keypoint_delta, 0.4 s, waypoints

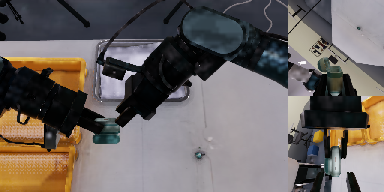R -47 529 179, -66 57 -48, -5 61 79, 35. L -103 545 162, 85 43 -30, -5 64 77, 22. Camera 860, 0 92 39, 100 0 0

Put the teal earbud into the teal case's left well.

R585519495520538508534536521 L500500500501486483499514517
